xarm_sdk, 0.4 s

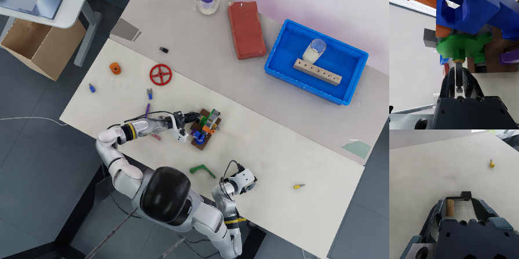R 195 -240 30, 60 -50 -62, -57 -81 11, 48. L 324 38 77, 62 -74 -27, -32 7 -95, 12. Camera 49 -72 1468, 16 7 -98, 40 -91 0
right.set_servo_cartesian([195.2, -239.7, 29.6, 169.9, -50.6, -27.1])
right.set_gripper_position(496)
left.set_servo_cartesian([323.8, 37.8, 76.5, -105.7, -10.9, -137.0])
left.set_gripper_position(124)

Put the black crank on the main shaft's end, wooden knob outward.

right.set_servo_cartesian([207.9, -237.6, 63.6, 157.2, -58.0, -2.9])
right.set_gripper_position(41)
left.set_servo_cartesian([325.0, 37.3, 79.6, -105.0, -11.2, -136.9])
left.set_gripper_position(0)
